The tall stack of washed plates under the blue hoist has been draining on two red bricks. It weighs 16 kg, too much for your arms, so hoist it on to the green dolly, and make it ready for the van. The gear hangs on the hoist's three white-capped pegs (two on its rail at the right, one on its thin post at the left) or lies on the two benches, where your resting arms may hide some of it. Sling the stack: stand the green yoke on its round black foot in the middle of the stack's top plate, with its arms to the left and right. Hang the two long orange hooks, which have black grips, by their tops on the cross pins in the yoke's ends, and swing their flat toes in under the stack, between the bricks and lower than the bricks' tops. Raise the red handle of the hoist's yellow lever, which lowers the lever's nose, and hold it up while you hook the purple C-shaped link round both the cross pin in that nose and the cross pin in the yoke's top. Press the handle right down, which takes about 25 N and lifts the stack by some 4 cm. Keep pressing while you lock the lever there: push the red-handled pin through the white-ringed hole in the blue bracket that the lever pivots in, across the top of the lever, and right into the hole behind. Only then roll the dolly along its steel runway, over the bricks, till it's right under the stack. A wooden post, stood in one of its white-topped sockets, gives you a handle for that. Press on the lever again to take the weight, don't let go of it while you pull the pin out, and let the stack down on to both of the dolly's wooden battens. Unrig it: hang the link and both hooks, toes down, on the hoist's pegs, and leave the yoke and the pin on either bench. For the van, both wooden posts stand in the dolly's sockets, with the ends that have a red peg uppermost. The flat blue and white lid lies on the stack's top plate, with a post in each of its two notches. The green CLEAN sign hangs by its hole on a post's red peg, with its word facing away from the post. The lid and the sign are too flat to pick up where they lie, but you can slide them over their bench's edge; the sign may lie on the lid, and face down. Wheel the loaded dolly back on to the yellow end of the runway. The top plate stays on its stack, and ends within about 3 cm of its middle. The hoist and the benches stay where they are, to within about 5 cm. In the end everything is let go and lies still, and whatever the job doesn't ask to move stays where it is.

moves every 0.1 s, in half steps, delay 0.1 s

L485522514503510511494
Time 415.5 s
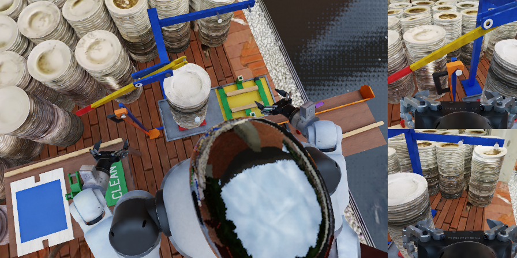C576 R569715344457556571585500552104e601678199 L413717296500558581600499501104e461679159

L473544527506522521494
L466560531503526524490e414500508
L464562531501524525493e411502513
L463558533494524525490
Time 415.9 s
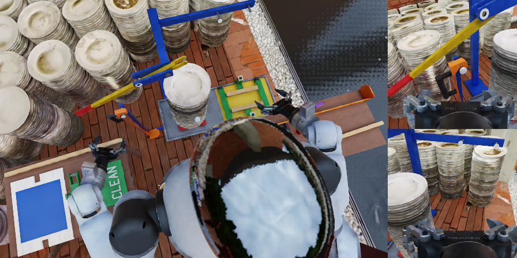C576 R569715344457556571585500552104e601678199 L407726303504556583597518484094e449680161

L461554534493524525493
L460542536491526524490
L461542534485524523493
L459534534482524524489
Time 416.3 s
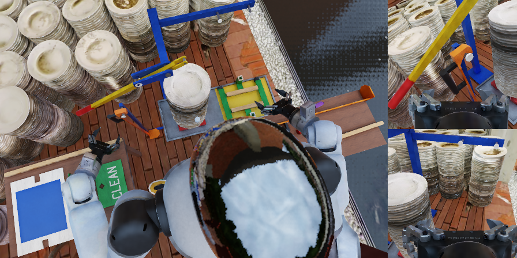C576 R569715344457556571585500552104e601678199 L399735309507563578588532466083e430679168

L457530531481524521493
L455522524479522521490
L452518521477520520493
L454512515475520520490
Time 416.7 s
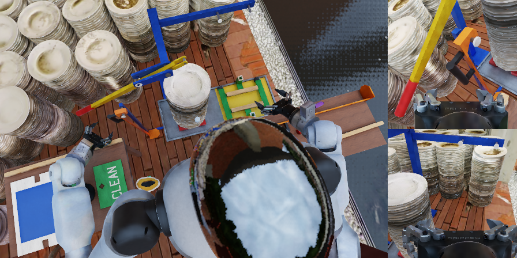C576 R569715344457556571585500552104e601678199 L391740314509575566576538447071e411675178

L451508510475518522493
L451502502475518522490
L455500497473518519493
L452498488471516521490
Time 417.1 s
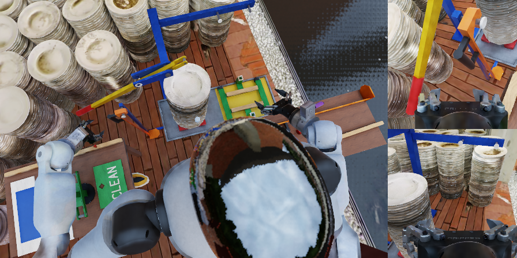C576 R569715344457556571585500552104e601678199 L382741314505587550562536431060e395664188

L449494481471516521493
L450492471471514521490
L449492462471512521493
L454494453471512519491
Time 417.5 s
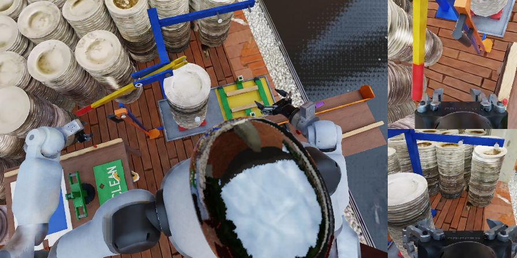C576 R569715344457556571585500552104e601678199 L373740308496595531550528418049e385651197

L451492448469512520494
L453494440469510520495
L454492438471510521500
L475500457482506511500
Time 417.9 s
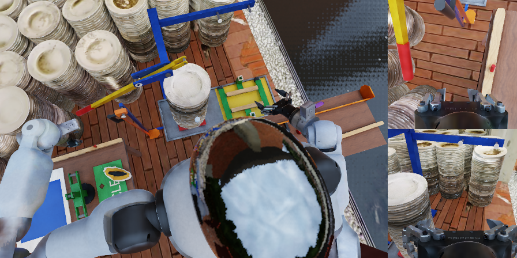C576 R569715344457556571585500552104e601678199 L363738297484598511540517410043e380638202

L482502461482504511500
L482500457480506513500
L478496460481506513500e494472513
L490500476489504507500
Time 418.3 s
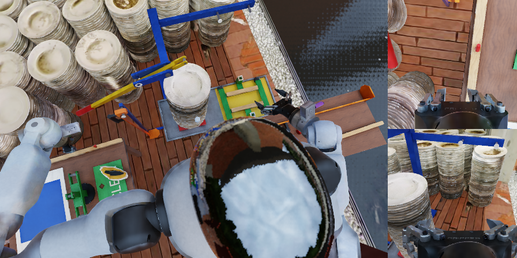C576 R569715344457556571585500552104e601678199 L358738289476597499536508407043e378632205

L495502482493502504500e500504500
L493500481492502506500
L492500479491504508500
L496500484494504505500
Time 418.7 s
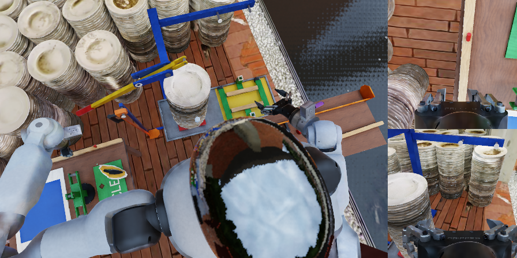C576 R569715344457556571585500552104e601678199 L357738285472596494534504406043e378632205

L496500486494502505500
L496502486493502504500e501514498
L500504492
L496498493497502503500
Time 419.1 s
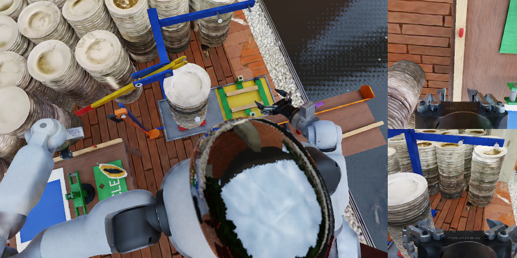C576 R569715344457556571585500552104e601678199 L356739282470595491532501405043e378633205

L491498489494502505500e501508498
L498502491e501512498
hold
hold
